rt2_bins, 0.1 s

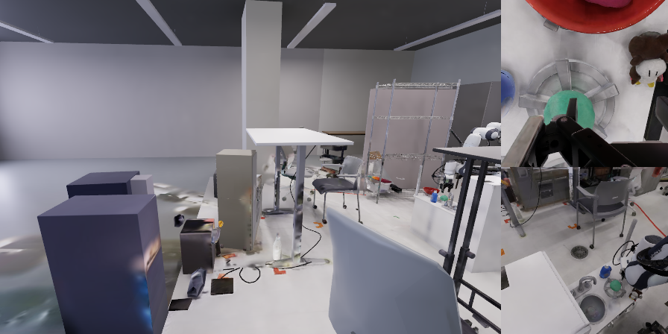R 542 -44 93, -2 -1 -100, -99 -13 3, 77. Camera 2762 2234 971, -4 -97 -24, -100 5 0

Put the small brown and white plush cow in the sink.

0 124 125 128 127 128 129 31
